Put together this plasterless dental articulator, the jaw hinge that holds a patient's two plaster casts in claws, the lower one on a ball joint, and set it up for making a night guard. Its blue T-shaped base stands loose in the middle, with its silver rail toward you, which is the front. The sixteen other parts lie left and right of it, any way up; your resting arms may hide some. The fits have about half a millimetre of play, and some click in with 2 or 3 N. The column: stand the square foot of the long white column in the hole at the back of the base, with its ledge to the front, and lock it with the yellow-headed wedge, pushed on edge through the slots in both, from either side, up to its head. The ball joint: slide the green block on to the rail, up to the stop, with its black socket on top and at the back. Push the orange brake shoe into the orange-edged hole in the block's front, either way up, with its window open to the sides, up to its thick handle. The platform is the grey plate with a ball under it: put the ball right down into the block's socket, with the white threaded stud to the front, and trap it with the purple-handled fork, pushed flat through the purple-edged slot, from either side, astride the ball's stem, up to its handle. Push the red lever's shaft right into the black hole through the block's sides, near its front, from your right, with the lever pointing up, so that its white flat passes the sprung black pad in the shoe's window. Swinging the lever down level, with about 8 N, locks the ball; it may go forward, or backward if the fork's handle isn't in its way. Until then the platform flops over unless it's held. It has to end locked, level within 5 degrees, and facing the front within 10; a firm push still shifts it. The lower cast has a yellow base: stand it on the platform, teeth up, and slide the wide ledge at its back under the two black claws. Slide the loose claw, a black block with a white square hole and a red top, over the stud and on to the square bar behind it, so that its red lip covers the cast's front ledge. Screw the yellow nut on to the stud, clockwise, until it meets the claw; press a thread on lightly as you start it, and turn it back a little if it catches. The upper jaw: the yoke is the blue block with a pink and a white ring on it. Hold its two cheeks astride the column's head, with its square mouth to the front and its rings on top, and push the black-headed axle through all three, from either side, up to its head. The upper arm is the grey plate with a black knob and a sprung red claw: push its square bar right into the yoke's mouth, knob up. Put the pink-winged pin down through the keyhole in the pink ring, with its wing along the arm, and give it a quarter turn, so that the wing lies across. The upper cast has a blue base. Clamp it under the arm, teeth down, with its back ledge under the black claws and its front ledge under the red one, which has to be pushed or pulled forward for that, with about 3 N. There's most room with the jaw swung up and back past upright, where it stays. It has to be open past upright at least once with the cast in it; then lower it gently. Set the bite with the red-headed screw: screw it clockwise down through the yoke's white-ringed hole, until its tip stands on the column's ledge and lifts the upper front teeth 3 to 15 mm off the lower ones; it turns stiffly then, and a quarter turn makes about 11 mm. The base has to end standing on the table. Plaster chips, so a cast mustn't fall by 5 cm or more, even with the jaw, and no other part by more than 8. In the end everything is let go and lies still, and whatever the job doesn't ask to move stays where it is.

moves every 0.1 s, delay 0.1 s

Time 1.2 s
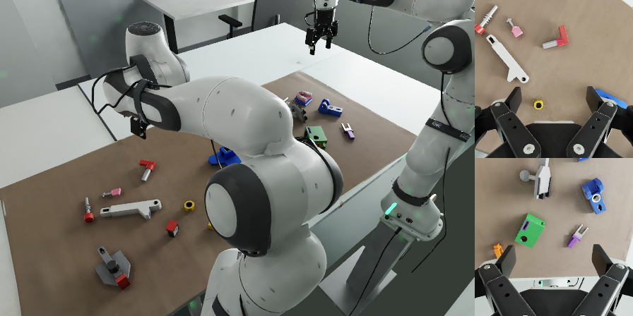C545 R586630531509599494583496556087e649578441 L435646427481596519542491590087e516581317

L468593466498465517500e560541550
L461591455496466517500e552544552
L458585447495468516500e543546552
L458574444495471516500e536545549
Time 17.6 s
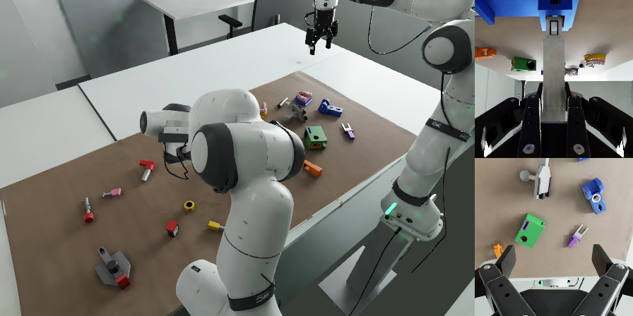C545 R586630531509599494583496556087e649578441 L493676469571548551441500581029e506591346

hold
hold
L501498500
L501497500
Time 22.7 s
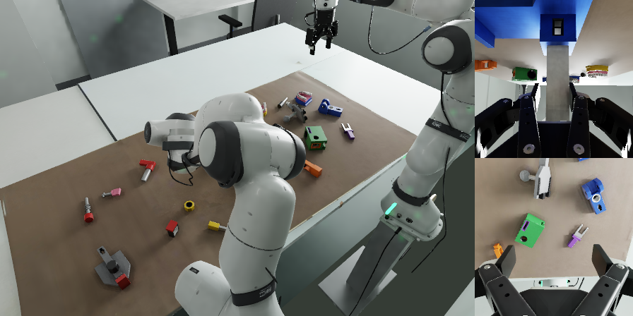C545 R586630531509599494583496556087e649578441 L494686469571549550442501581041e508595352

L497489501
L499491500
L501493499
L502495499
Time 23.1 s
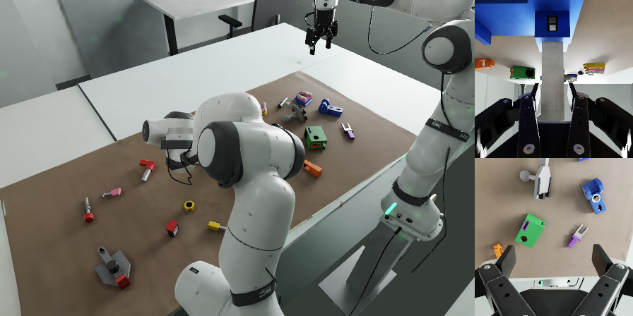C545 R586630531509599494583496556087e649578441 L492685469571549551441500581041e508595351

L497494494
L491493490
L491495490
L490495487
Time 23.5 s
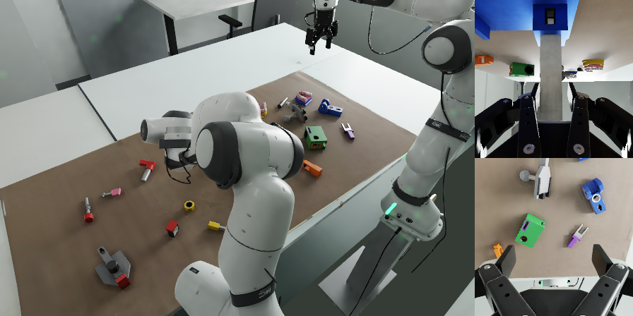C545 R586630531509599494583496556087e649578441 L492682469571547552441499581041e507594351

L491497485
L491497484
L492496484
L493497485
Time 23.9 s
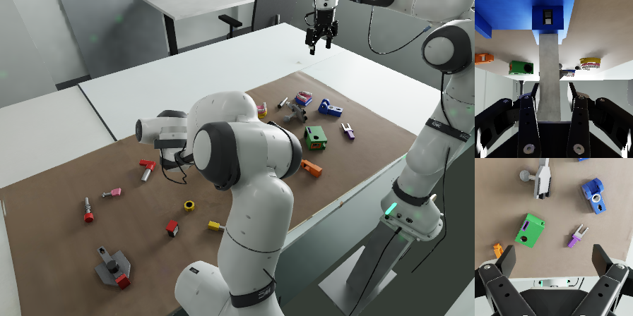C545 R586630531509599494583496556087e649578441 L488680468571547553440499580041e506593349

L494497485
L494498485
L495499485
L497501487
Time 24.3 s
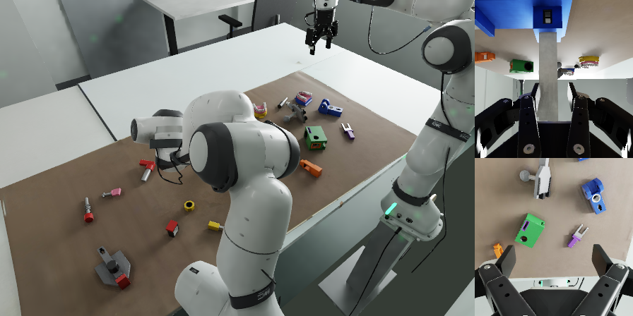C545 R586630531509599494583496556087e649578441 L485677466571546553440499580041e504592348

L499503488
L501505490497501500500
L501506490497501501500
L501506491497501501500
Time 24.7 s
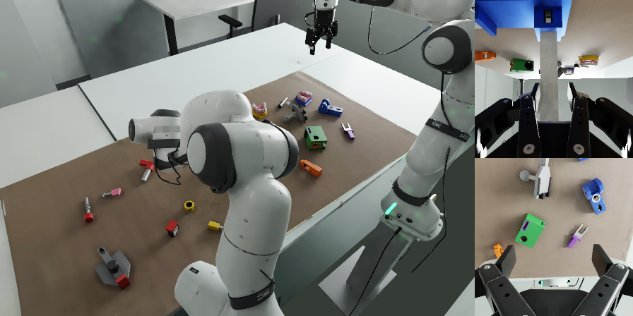C545 R586630531509599494583496556087e649578441 L485677465571546554440499580041e504591347

L501505491497501501500
L501503493
L501502495
L501501498
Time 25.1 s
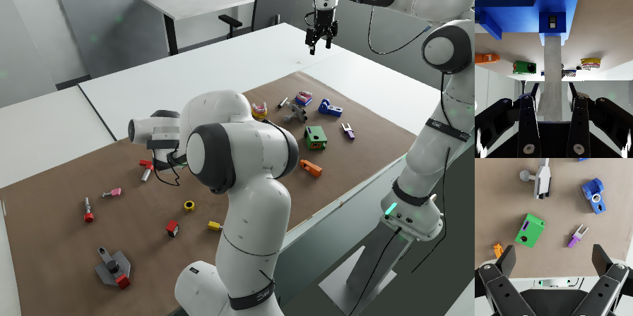C545 R586630531509599494583496556087e649578441 L485678463571547552441500581041e503591347

hold
hold
hold
hold
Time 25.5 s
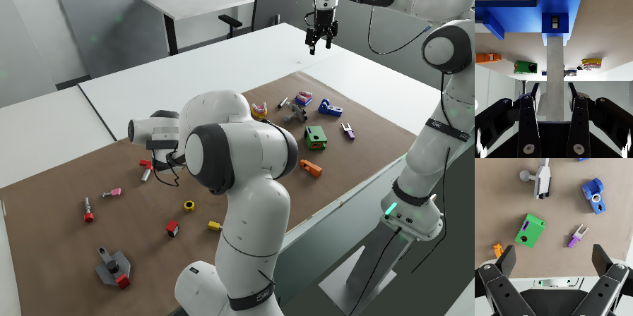C545 R586630531509599494583496556087e649578441 L485678463571547552441500581041e503590346

hold
hold
hold
L499498499500501500500e499500500
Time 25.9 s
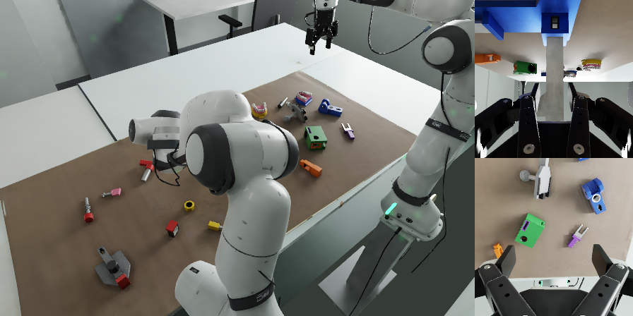C545 R586630531509599494583496556087e649578441 L485678463571548552441500581041e503590346

L498494494501503501500e498497495
L498489486501505503500e495492488
L497481476502508505500e491487479
L496475467503511506500e486482470
L494473457503514506500e479478462
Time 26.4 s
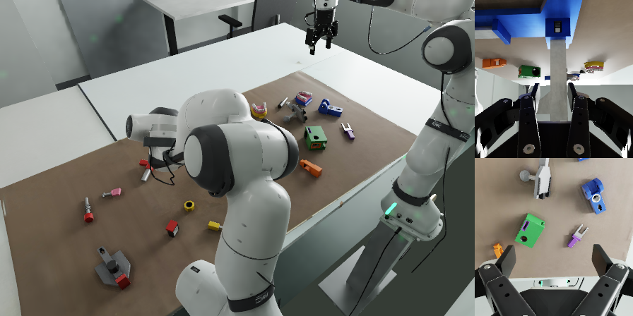C545 R586630531509599494583496556087e649578441 L483676459571552548445499583041e502588343

L492475447504517506500e472477456
L490479440504519505500e465478452
L489486434504520504500e458481450
L488495430504521502500e452485449
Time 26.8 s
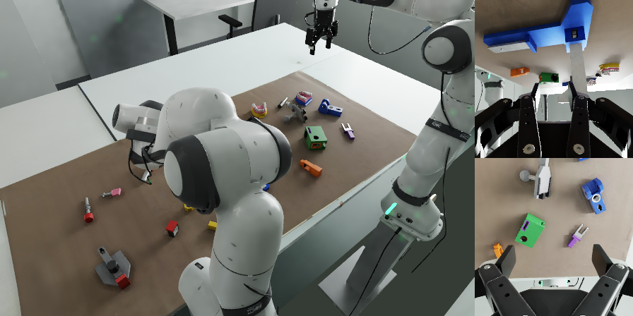C545 R586630531509599494583496556087e649578441 L478671444571560536458495591041e496583333

L489505428503523501500e447491450
L489514427503524499500e442496453
L489521428502524499500e440502456
L488533427501525500500e435508459
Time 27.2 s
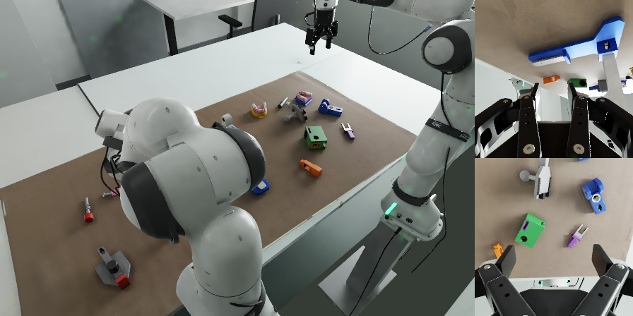C545 R586630531509599494583496556087e649578441 L473673424575563521477495597041e484580322

L488547421499528500500e425514461
L489559416497531499500e413521460
L490566413496532497500e401527458
L491568417495531495500e391532456
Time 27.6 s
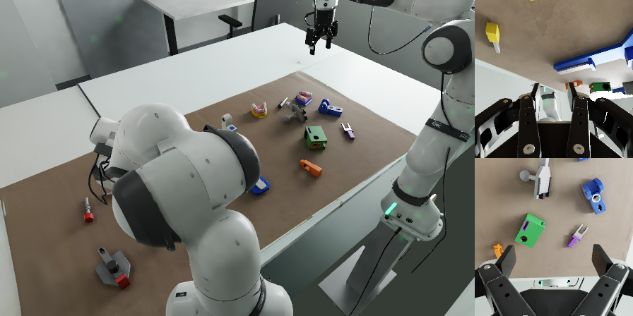C545 R586630531509599494583496556087e649578441 L471680409575565507494496600041e482580320

L495563430496527493500e384536453
L499548453497520492500e382537447
L503529476499514494500e386535439
L504514490500509495500e391531431
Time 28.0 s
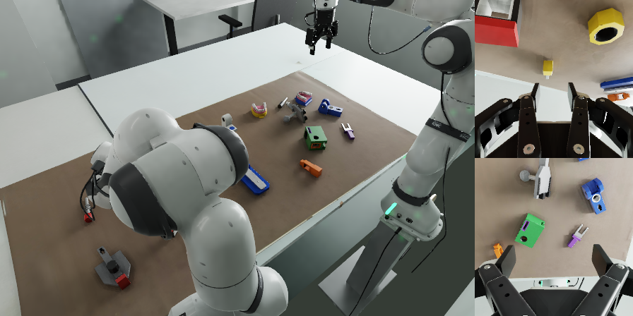C545 R586630531509599494583496556087e649578441 L468698388576563486517501598041e479582326

L503504497501506496500e394529425
L501500499501504497500e395527422
L500499500501503497500e395527421
L500499500501503497500e395527421
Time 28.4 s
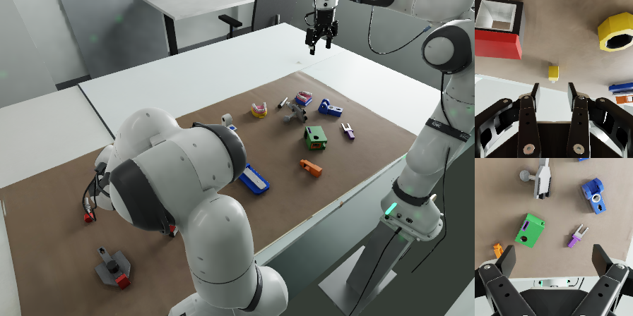C545 R586630531509599494583496556087e649578441 L469700386576562483521502598041e478583328

L499500500501503497500e395527421
L498500501501502498500e395527421
L497502502e395527421
L497502502e396527420
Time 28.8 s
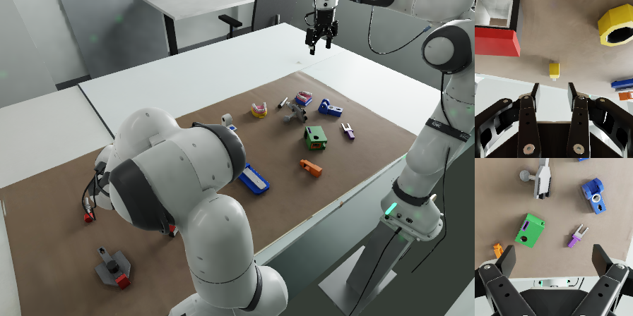C545 R586630531509599494583496556087e649578441 L470699386577561482523500597041e478583328

L499502501e397526419
Le398525418
Le399525416
Le399524415
